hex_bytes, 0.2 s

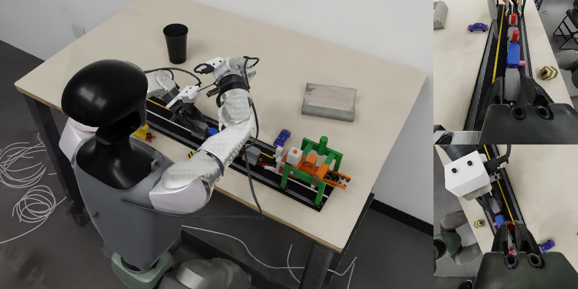R 12 786 875, -26 90 35, 81 0 59, 10. L -47 876 883, 67 63 -40, -50 -2 -87, 33. Camera 923, 0 73 68, 100 0 0

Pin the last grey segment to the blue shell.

800800800800800800FFF8888326DF8518247DE9EB
